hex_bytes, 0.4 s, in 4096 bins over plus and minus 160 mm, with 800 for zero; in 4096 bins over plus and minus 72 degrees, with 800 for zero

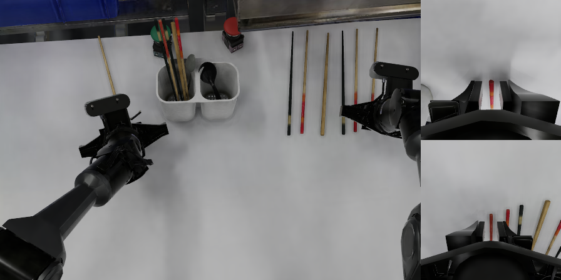R 320 984 361, 4 96 26, -99 -1 16, 20. L -168 1003 345, -14 85 51, -96 0 -28, 21. Camera 1019, 0 95 31, 100 0 0

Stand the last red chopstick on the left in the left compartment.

800800800800800800C6A7F58028077FD7FB805FFF
